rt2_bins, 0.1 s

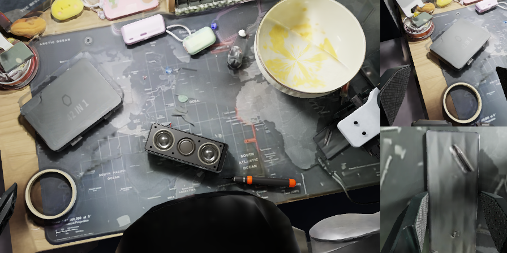R 154 -296 13, -15 31 -94, 91 41 -1, 49. L 164 283 181, 75 -30 -59, -36 -93 1, 82. Camera 104 6 719, 15 -3 -99, -19 -98 0

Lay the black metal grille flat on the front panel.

0 128 128 128 128 128 128 145 128 128 128 128 128 128 0
